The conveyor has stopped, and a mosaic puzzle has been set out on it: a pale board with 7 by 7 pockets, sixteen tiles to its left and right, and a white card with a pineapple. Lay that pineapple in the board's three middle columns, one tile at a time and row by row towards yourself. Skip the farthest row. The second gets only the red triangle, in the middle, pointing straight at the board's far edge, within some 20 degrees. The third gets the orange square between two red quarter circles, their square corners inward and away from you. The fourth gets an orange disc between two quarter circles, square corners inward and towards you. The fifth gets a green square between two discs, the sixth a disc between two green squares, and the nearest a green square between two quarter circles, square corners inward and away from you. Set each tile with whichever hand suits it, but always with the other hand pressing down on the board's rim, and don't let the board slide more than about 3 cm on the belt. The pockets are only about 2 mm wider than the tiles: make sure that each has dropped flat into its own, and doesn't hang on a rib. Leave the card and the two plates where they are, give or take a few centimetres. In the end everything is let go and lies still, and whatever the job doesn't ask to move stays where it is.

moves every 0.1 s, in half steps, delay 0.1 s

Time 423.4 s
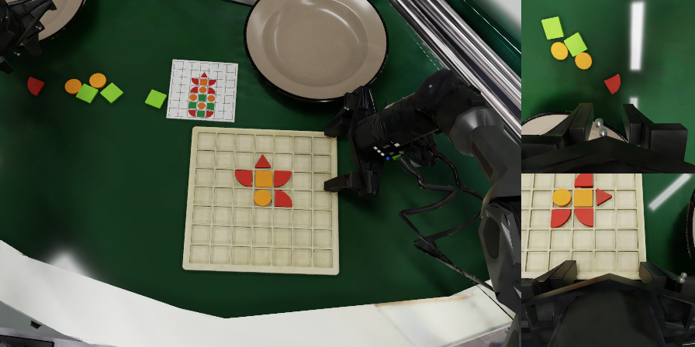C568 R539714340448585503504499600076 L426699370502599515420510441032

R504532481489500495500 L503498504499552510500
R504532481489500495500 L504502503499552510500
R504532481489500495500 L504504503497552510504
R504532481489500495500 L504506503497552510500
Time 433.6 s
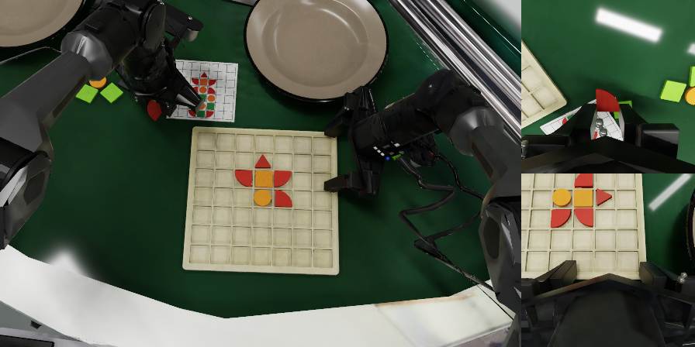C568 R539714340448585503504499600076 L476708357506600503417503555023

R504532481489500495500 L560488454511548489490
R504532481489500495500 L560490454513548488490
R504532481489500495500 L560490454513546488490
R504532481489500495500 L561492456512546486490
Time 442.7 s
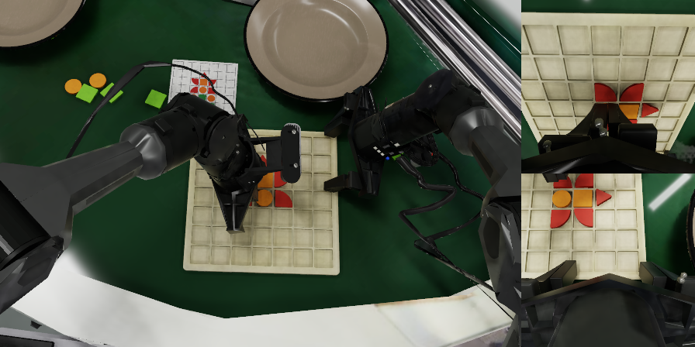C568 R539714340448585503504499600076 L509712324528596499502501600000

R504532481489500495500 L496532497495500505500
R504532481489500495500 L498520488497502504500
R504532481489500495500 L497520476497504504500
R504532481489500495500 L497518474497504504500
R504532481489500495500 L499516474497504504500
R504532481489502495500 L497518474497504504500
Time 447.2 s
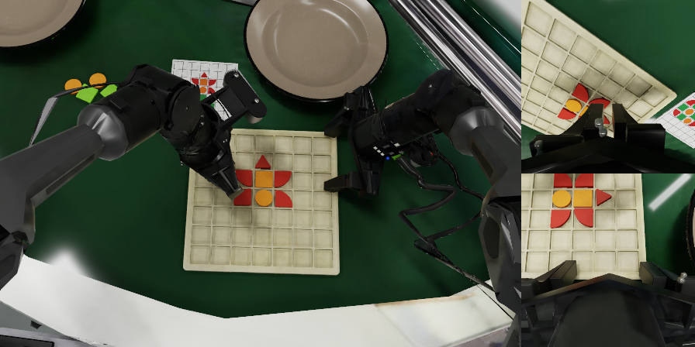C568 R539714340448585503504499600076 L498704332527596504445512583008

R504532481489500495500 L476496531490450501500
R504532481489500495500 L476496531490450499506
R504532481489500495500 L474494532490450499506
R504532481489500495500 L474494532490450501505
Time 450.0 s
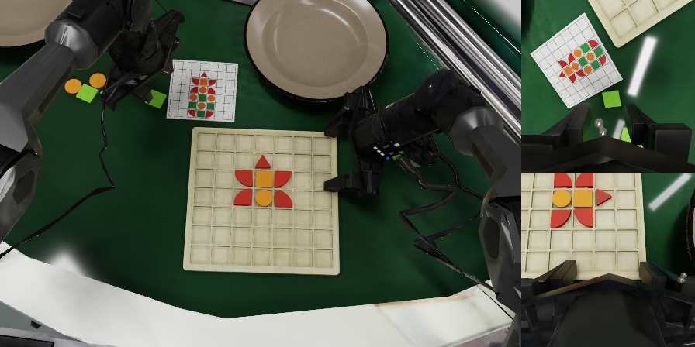C568 R539714340448585503504499600076 L475702363509599511446514417036

R504532481489500495500 L480494513501478504500
R504532481489500495500 L478494515501474504500
R504532481489500495500 L478496515501474504500
R504532481489500495500 L481494511501484504500
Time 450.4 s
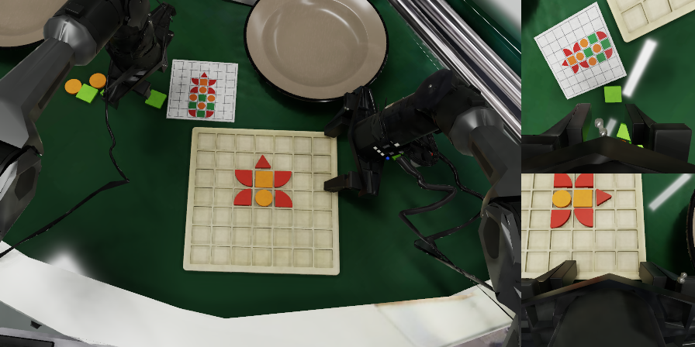C568 R539714340448585503504499600076 L473702365508599511457513411036

R504532481489500495500 L485494506501492504500
R504532481489500495500 L486494504
R504532481489500495500 L488492502
R504532481489500495500 L488492502
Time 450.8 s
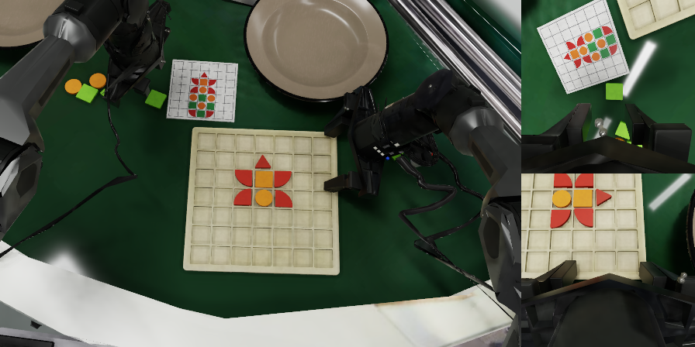C568 R539714340448585503504499600076 L473702366507599511461513409036

R504532481489502495500 L488492502
R504532481489500495500 L488492502
R504532481489500495500 L488492502
R504532481489500495500 L490492501
R504532481489500495500 L492492501
R504532481489500495500 L492492503
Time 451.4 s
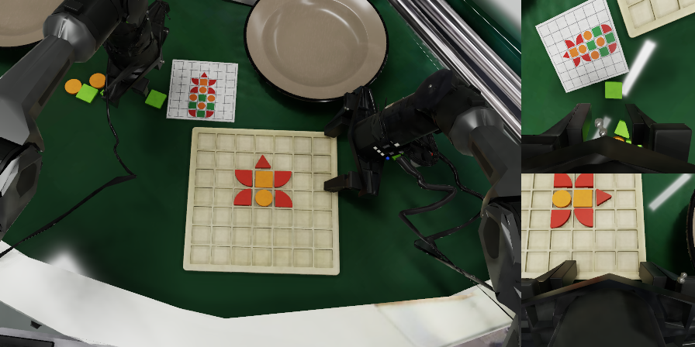C568 R539714340448585503504499600076 L472702366506599511461512409036

R504532481489500495500 L494494503
R504532481489500495500 L496494503
R504532481489500495500 L498496500
R504532481489500495500 L498496500
R504532481489500495500 L498496500
R504532481489502495500 L498496500
R504532481489500495500 L498496500
R504532481489500495500 L498496500
R504532481489502495500 L498496500
R504532481489500495500 L498496500
R504532481489500495500 L498496500
R504532481489500495500 L498496500
R504532481489500495500
R504532481489500495500
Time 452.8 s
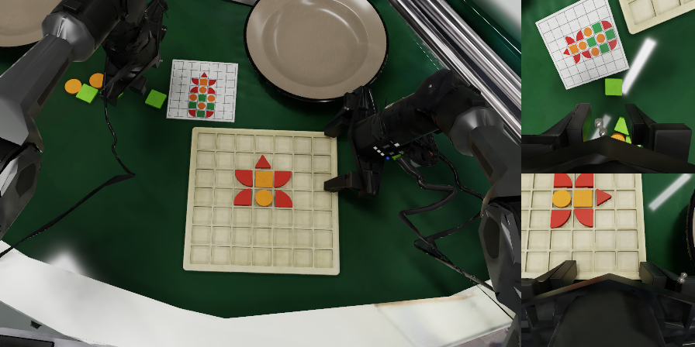C568 R539714340448585503504499600076 L471702366505599511461512409036

R504532481489500495500
R504532481489502495500
R504532481489500495500
R504532481489500495500 L500526498494500501500
R504532481489502495500 L500550498490500503500
R504532481489500495500 L500568498487500506500
R504532481489500495500 L502576498485500506500
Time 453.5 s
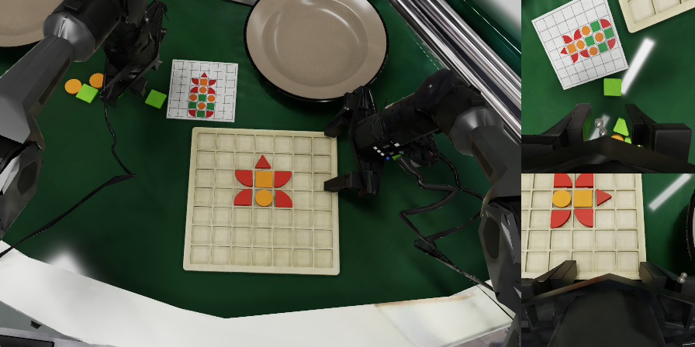C568 R539714340448585503504499600076 L471705366504600509461510408036

R504532481489500495500 L502564500488500504500
R504532481489502495500 L504546501492500503500
R504532481489500495500 L504534503
R504532481489500495500 L504530503496500501500
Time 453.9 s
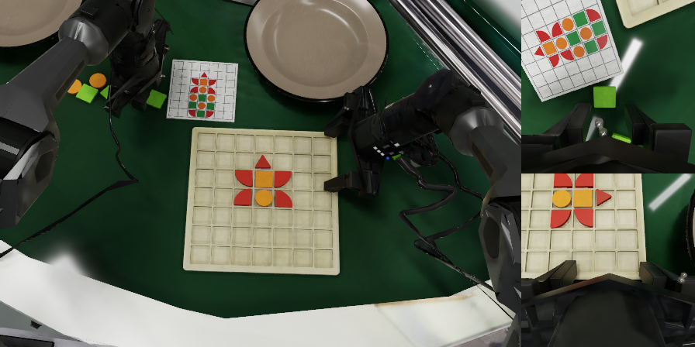C568 R539714340448585503504499600076 L470714365501600502461502408036

R504532481489500495500 L504530501494500501500
R504532481489500495500 L504524499
R504532481489500495500 L502520498
R504532481489500495500 L501518496496500501500
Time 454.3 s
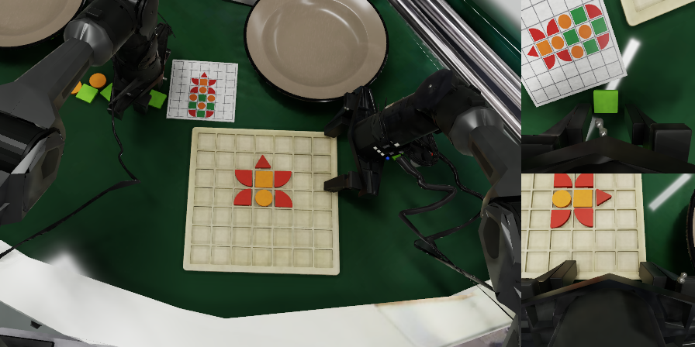C568 R539714340448585503504499600076 L470717365501600500461501408036

R504532481489500495500 L501520494496500501475
R504532481489500495500 L501520492496500501475
R504532481489500495500 L499522490494500503488
R504532481489500495500 L499522490494500503489
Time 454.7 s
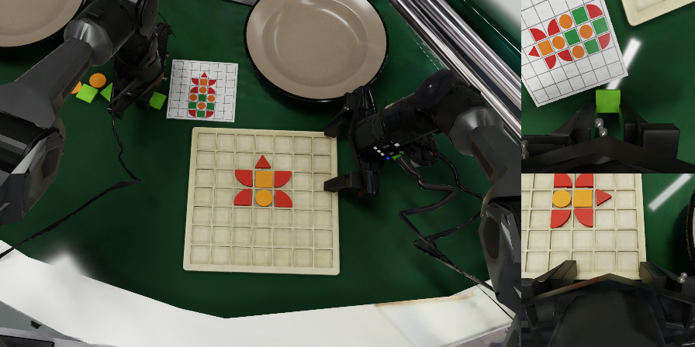C568 R539714340448585503504499600076 L470717365501600501461501408023

R504532481489500495500 L498528488492500503489
R504532481489502495500 L498532486492500503490
R504532481489500495500 L498532486492500503490
R504532481489500495500 L498532486492500503490
R504532481489500495500 L498530488492500503490
R504532481489500495500 L498532488492500503490
R504532481489502495500 L496532488492500503490
R504532481489500495500 L496530488492500503490
R504532481489500495500 L498530488492500503490
R504532481489500495500 L498532486492500503490
R504532481489500495500 L498532486492500503490
R504532481489500495500 L498532488492500503490
R504532481489502495500 L498532488492500503490
R504532481489500495500 L496530488492500503490
R504532481489500495500 L496530488492500503490
R504532481489502495500 L499500494498500500490
R504532481489502495500 L500470500506500497490
R504532481489500495500 L500464498508500497490
R504532481489500495500 L500458498508500497490
R504532481489500495500 L502472498506516499490
R504532481489500495500 L499486496504530501490
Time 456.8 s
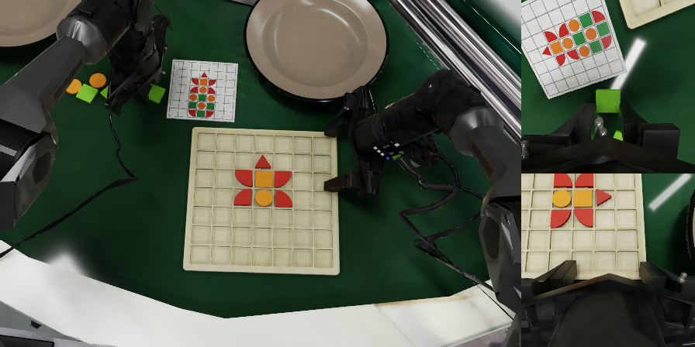C568 R539714340448585503504499600076 L471711366502600505461505408023

R504532481489500495500 L499494494503544504490
R504532481489502495500 L501496494503548504490
R504532481489500495500 L503496494503548504490
R504532481489500495500 L501496496503548504490
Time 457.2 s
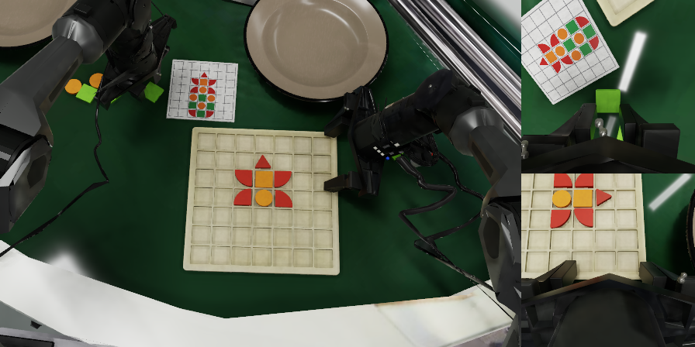C568 R539714340448585503504499600076 L470709365503600506442506419024

R504532481489502495500 L501496496503548504490
R504532481489500495500 L501496496503550504490
R504532481489500495500 L503498496503550504490
R504532481489500495500 L503500496503550504490
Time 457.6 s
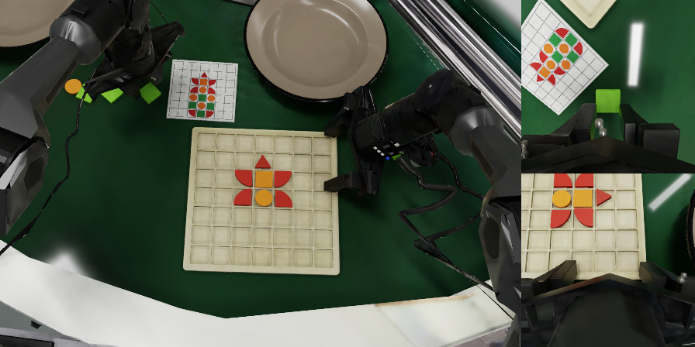C568 R539714340448585503504499600076 L470708365503600506423506436024

R504532481489500495500 L503500496501548504490
R504532481489500495500 L505502495503548504490
R504532481489500495500 L505502495503550504490
R504532481489500495500 L507502495501550504490
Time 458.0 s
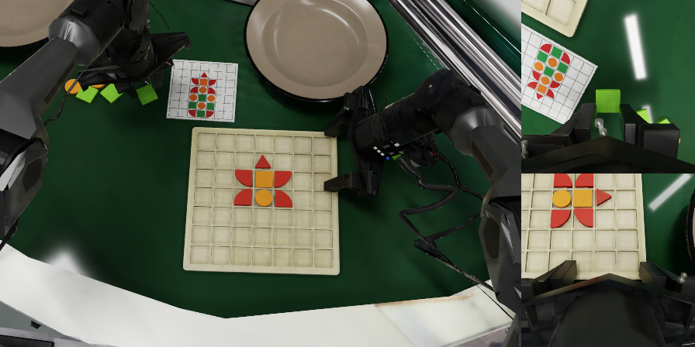C568 R539714340448585503504499600076 L469708364503600506409505459024

R504532481489502495500 L507504495501550504490
R504532481489500495500 L507504495501550504490
R504532481489500495500 L507504495501550504490
R504532481489500495500 L509506495501550504490
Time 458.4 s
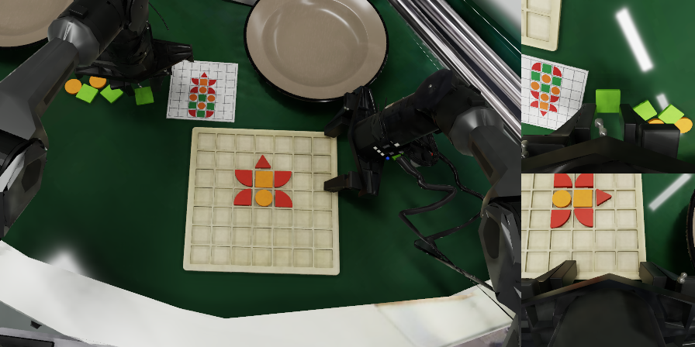C568 R539714340448585503504499600076 L469708364503600506401504484024

R504532481489500495500 L507506495500534502490
R504532481489500495500 L507506495500520502490
R504532481489500495500 L507506495500508500490
R504532481489500495500 L508504497
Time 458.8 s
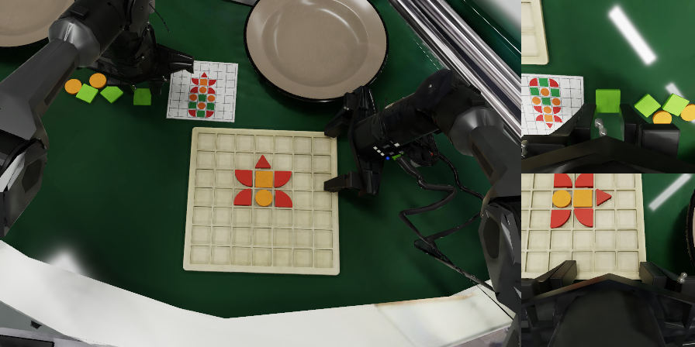C568 R539714340448585503504499600076 L469708364503600505400503501024

R504532481489500495500 L508504497
R504532481489502495500 L508502497
R504532481489500495500 L508502497
R504532481489500495500 L508502497
R504532481489500495500 L508502497
R504532481489502495500 L508502497
R504532481489500495500 L508502497
R504532481489500495500 L508502497
R504532481489500495500 L506502497
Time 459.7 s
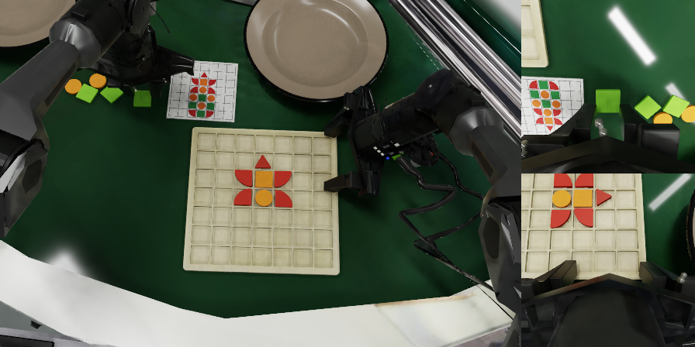C568 R539714340448585503504499600076 L469708363503600504400503502024

R504532481489502495500
R504532481489500495500
R504532481489500495500
R504532481489500495500 L503500504
R504532481489500495500 L503500504
R504532481489500495500
R504532481489500495500
R504532481489500495500
R504532481489500495500
R504532481489500495500 L524496483504500501490
R504532481489500495500 L546492464508498503490
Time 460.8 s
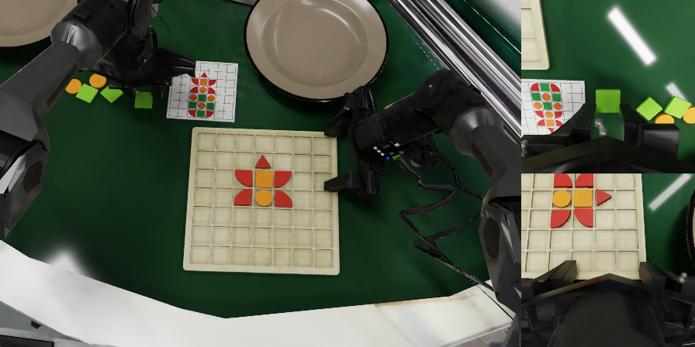C568 R539714340448585503504499600076 L470709362503600505400503503024

R504532481489500495500 L556490452511496505490
R504532481489500495500 L560490448512496502490
R504532481489500495500 L560492448512496502490
R504532481489502495500 L554494450512496500490
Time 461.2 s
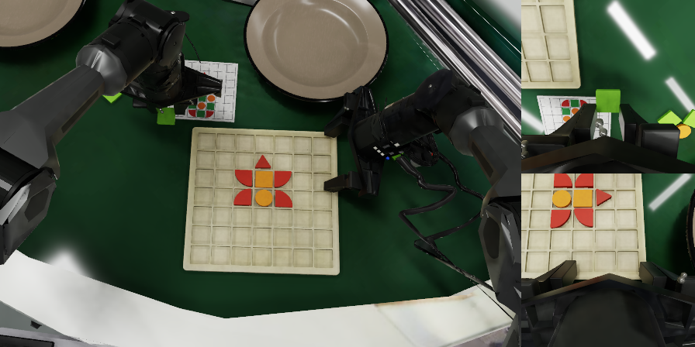C568 R539714340448585503504499600076 L480707354501599510400501503024

R504532481489500495500 L556496450514496500490
R504532481489500495500 L556498450514496498490
R504532481489500495500 L554498454514498498490
R504532481489500495500 L556500454514498496490
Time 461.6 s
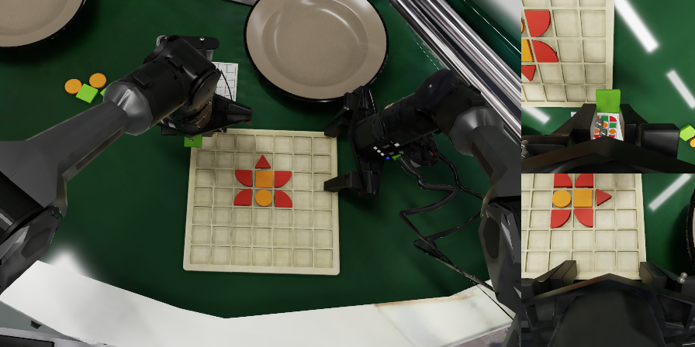C568 R539714340448585503504499600076 L490705345502598517400501503024

R504532481489500495500 L558502452513498494490
R504532481489502495500 L554504454513498494490
R504532481489502495500 L556506454513500492490
R504532481489500495500 L558506454513500490490
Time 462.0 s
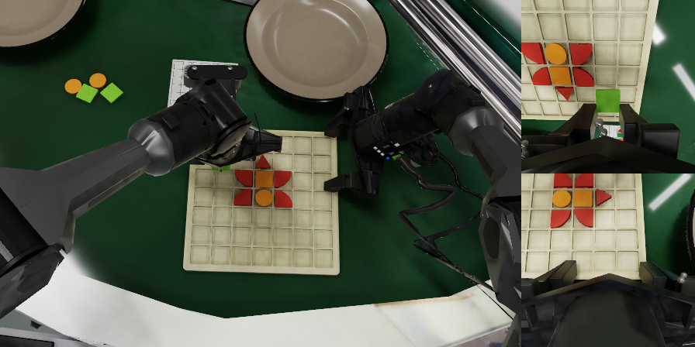C568 R539714340448585503504499600076 L500705336505597524400504503024

R504532481489500495500 L557508456513500490490
R504532481489500495500 L553508461511500490490
R504532481489500495500 L546508466509500491490
R504532481489500495500 L539506473507500491490
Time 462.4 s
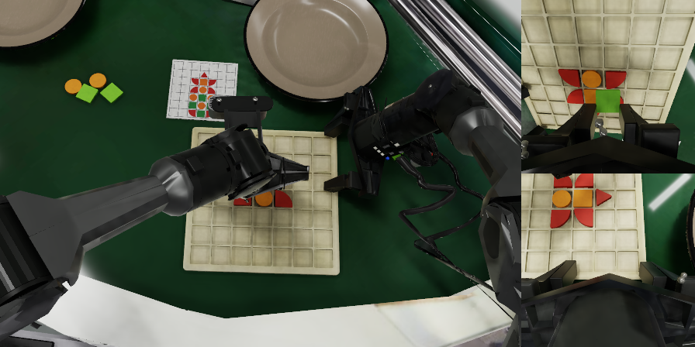C568 R539714340448585503504499600076 L510706327510595529401510504024

R504532481489500495500 L534506479507500493490
R504532481489500495500 L526506484507500493490
R504532481489502495500 L519506491505500495490
R504532481489500495500 L510512499502500502490
